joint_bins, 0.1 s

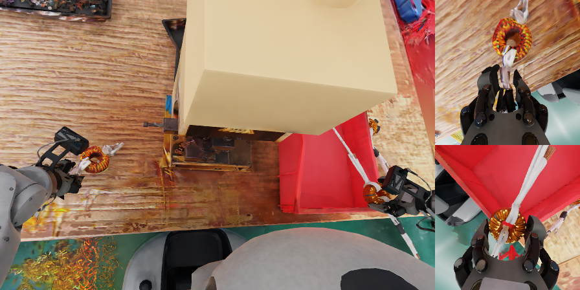R joints -64 29 18 -118 -37 -25 -2, 198 -433 175, 25 35 -91, 79 -62 -2, 76. L joints 113 -39 -98 -107 46 -24 -53, 285 396 86, 28 -19 -94, -53 -85 1, 26. Camera 151 196 880, 26 -22 -94, -6 -97 22

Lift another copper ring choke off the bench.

129 126 130 127 143 135 136 73 136 131 126 124 132 118 133 0
